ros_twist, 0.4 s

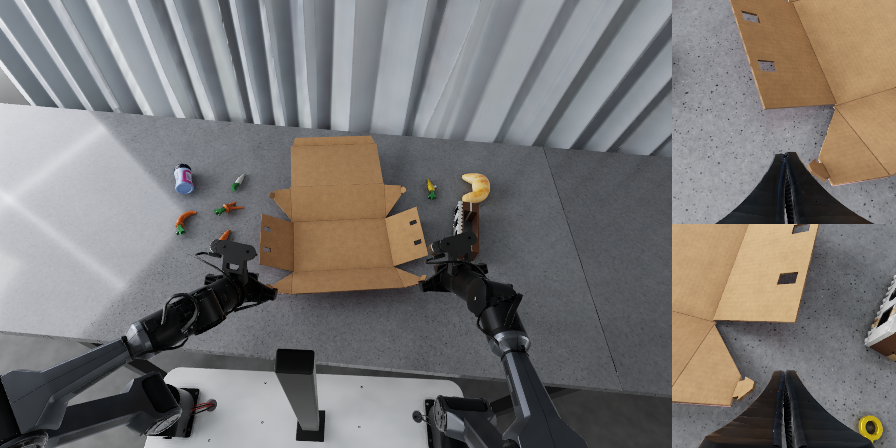R 289 -273 94, 62 14 -77, 31 -95 8, 0. L 244 139 101, 63 -12 -77, -19 -98 1, 0. Camera -100 -31 834, 56 -1 -83, 3 -100 3

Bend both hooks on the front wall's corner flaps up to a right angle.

right_twist: {linear: {x: 0.000, y: 0.000, z: -0.005}, angular: {x: -0.01, y: 0.01, z: 0.00}}
right_gripper: {position: 0.000}
left_twist: {linear: {x: 0.004, y: -0.009, z: -0.003}, angular: {x: 0.04, y: 0.02, z: 0.01}}
left_gripper: {position: 0.000}
